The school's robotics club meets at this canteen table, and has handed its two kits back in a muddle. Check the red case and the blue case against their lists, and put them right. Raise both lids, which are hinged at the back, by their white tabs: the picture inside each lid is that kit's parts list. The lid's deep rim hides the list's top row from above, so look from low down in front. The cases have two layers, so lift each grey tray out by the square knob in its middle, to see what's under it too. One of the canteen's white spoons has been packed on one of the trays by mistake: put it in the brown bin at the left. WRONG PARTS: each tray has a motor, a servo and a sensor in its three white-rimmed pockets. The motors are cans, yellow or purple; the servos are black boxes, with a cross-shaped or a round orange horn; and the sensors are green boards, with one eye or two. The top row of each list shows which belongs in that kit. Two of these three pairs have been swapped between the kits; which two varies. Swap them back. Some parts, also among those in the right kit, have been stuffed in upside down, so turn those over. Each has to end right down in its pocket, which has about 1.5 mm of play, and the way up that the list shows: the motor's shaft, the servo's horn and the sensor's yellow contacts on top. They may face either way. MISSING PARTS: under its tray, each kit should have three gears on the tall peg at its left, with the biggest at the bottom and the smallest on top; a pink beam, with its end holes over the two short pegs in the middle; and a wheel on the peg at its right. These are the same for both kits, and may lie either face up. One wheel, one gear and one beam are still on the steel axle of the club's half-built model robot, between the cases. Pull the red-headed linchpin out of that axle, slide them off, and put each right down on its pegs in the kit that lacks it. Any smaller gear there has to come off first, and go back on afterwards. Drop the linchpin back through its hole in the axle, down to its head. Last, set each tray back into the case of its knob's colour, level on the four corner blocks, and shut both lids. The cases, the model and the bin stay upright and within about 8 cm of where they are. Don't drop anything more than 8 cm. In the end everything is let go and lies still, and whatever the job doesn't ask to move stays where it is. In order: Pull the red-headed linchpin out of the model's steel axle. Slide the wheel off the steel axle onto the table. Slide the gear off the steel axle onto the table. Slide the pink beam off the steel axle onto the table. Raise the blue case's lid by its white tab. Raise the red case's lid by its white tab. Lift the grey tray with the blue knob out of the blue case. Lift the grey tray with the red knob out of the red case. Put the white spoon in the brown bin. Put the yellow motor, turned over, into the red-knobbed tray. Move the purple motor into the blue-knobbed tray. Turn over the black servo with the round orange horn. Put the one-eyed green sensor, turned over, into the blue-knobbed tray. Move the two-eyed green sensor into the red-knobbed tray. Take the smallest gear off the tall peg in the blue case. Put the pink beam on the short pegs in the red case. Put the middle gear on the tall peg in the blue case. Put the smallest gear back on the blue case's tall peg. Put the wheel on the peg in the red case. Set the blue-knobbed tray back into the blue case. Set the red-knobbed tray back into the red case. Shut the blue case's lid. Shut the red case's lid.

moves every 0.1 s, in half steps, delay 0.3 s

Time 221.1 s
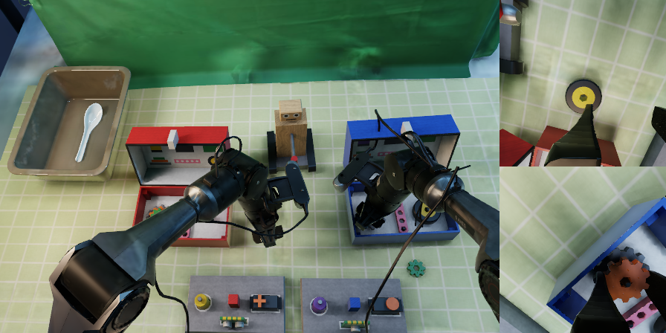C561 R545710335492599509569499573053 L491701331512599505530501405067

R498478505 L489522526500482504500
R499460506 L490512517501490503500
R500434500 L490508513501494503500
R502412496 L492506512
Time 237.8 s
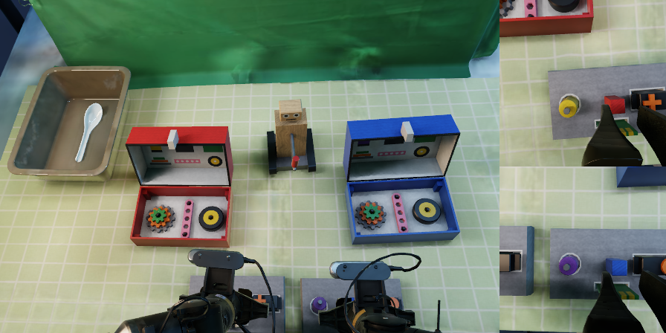C561 R530696287502592539600499499036 L476696289503594535599500490034

L496502498504492502500
L495500502
L494498504
L494498504
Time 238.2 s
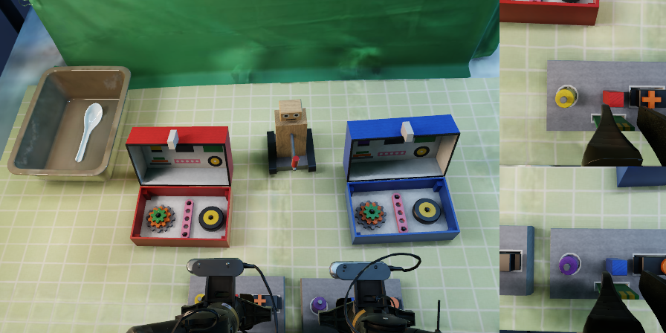C561 R530696287502592539600499499036 L476697287502593536600499497034

L494498504
L496498505
hold
hold
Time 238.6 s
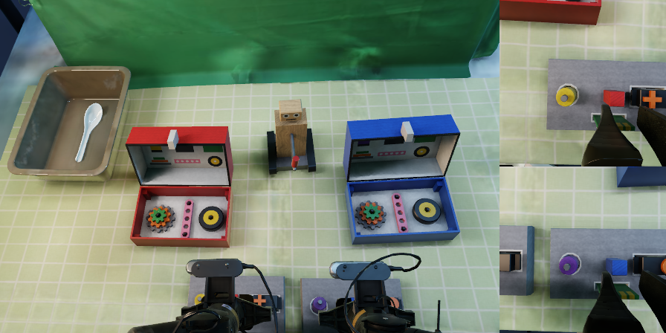C561 R530696287502592539600499499036 L476697288501593536600500498034

hold
hold
R500510504500502500493 L501512503
R501522507500502500493 L499522506
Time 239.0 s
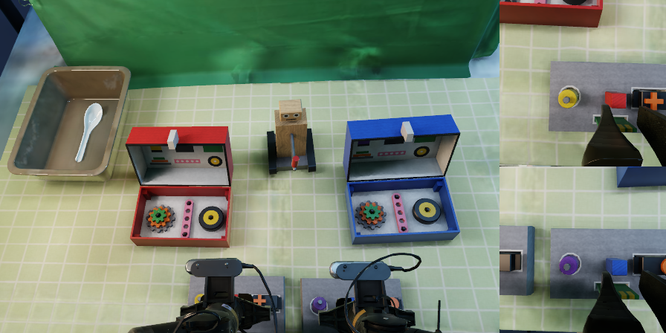C561 R530696287502592539600499499035 L475697288500593537600501498034

R501536512 L501536513500500500495
R497548516 L505542518501500498495
R495546515 L510538517
R494540513 L511532516
R495530511 L510522511
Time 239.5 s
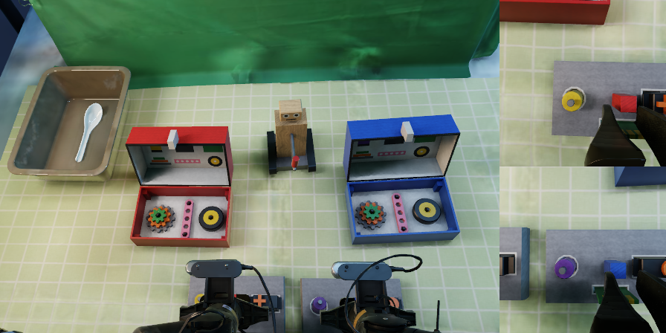C561 R531701288503592539600498498030 L474702290497593537600504498029

R496526509 L509518509
R497516503 L507508503
R496508498 L508500501
R496506498497500501470 L506496501498502495471
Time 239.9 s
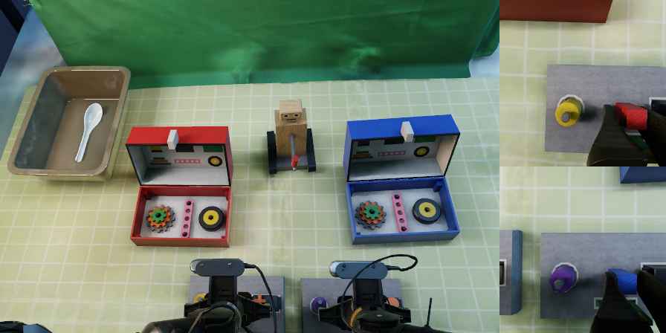C561 R531704290502592539600499498030 L474706291497593538600504498029

R496506498497498501470 L508496501498502495471
R496506498497498501483 L508498501500502496483
R496506498497500501483 L507498499498500495483
R496506498497500501483 L507498499498500495483
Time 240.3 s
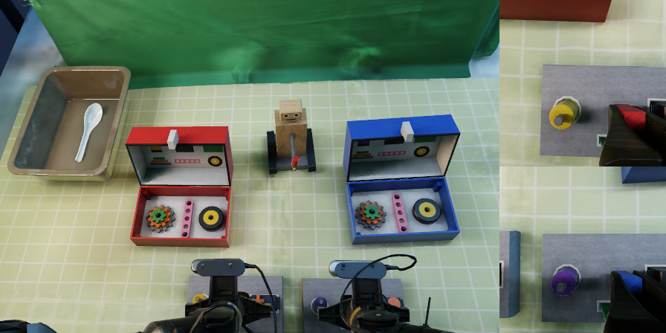C561 R531705290502592539600499498018 L475706291498593538600503497018

R496488498 L507480499
R497468497 L507462499
R507446514 L498440514
R518426534 L486424531
R533414563504500502490 L470414557
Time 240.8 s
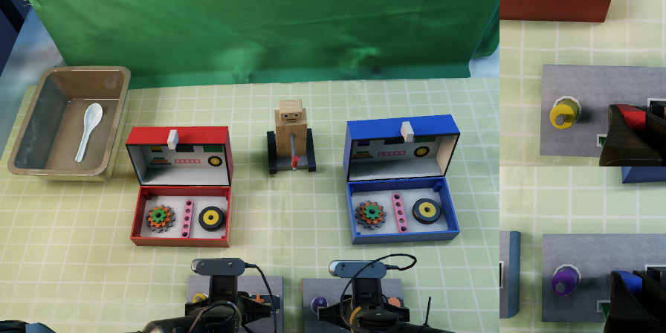C561 R531704289502592538600499498018 L475705291499593536600503497018

R543412581 L458412573
R545424581502496501490 L458422575
R541436575 L462434571
R537446569502494501490 L464442565503504497490
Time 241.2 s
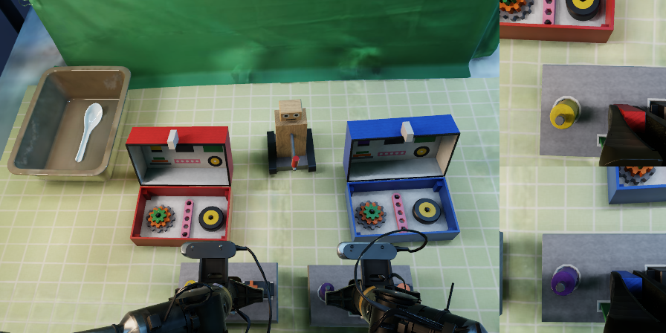C561 R537692299502592538600498497018 L469693300498593536600502498018

R536454571504496502490 L465452568504504495490
R536460575504496502490 L464458571504504495490
R535466579504496502490 L465462574504504495490
R534478581503494503490 L468472578504504495490
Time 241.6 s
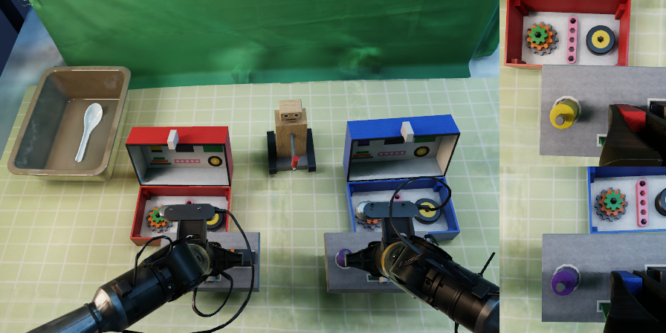C561 R545685311503593538600498499018 L461686311498594535600503498018

R534486581503494503490 L469484580504504495490
R533492583505494504490 L470490581506504496490
R518490563507496503490 L484488561507504494490
R513496559509498504490 L489494554509504495490
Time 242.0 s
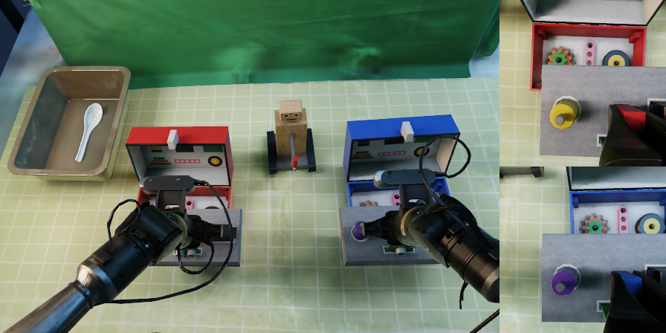C561 R552683320503593536600497500018 L454684320498594534600503498018

R512502556509498504490 L491500551509502495490
R514504557506498505490 L492504551509502495490
R509500552507498503490 L491502549509502495490
R506496546509498504490 L496498544510502493490
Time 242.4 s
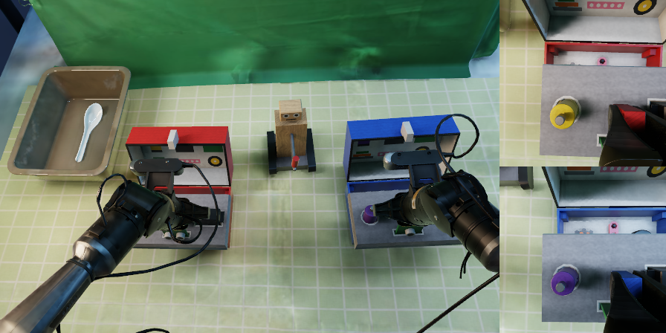C561 R557686329502594535600497502018 L449686328498594534600504496018

R503492538509498504490 L502492536510502493490
R500494530509500504490 L505492528509500495490
R498498525509500504490 L505494524509500495490
R496500523509500504490 L505498522509500495490
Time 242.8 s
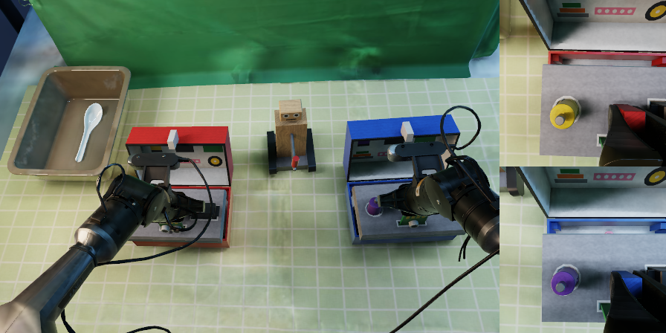C561 R559688333502594535600497503018 L447689332498594533600503496018

R497504521509500504490 L504500521509500495490
R499508517506500505490 L503504517506500496490
R500506515505500504490 L504504515506500496490
R498500514505500502490 L505500513506500496490
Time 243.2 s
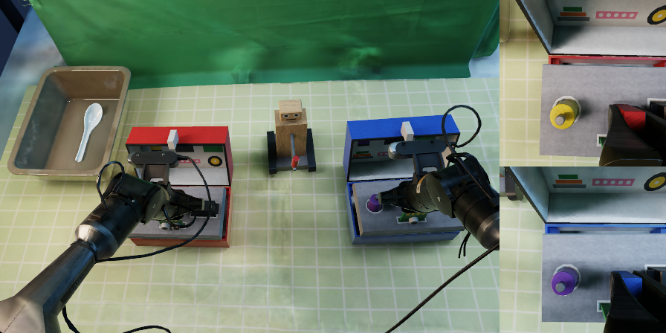C561 R559690334501593536600497503018 L446690333499594535600503496018

R496496514507500503490 L507494514506500496490
R494492513507502503490 L507492514506500496490
R496492514507502503490 L507490514506500496490
R496490514505502502490 L507490514506500496490
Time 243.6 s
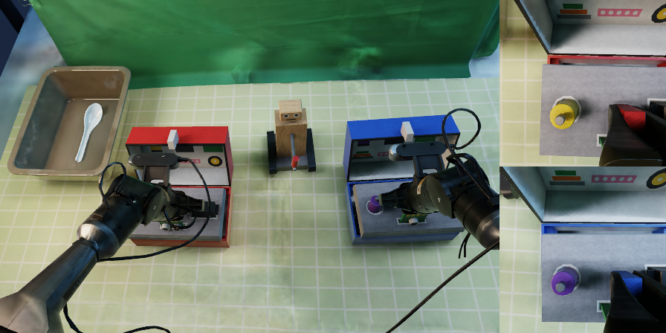C561 R560691334501593536600498503018 L446692333499594534600503496018

R496490514505500502490 L505490513506500496490
R496492514505500502490 L505490513506500496490
R497492512 L504490511
R496492509 L503492508
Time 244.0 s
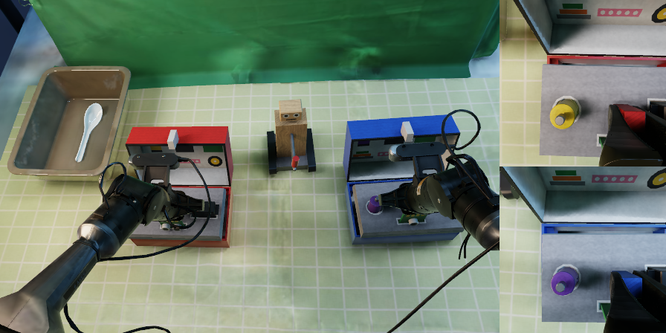C561 R560691335501593536600498503018 L446692334499594535600502496018

R498494505 L502494505
R498496504 L501496503
hold
hold
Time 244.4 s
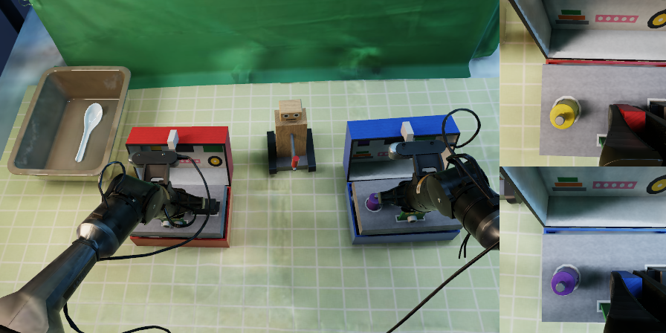C561 R559690336500592538600499503018 L447691335500593536600501496018

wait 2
R499500497502500501490 L501504498
R495500496 L501510498502500501490
R497506497 L501514498
R496514494 L500518496
R499516493 L496520494
R499516493 L496520494
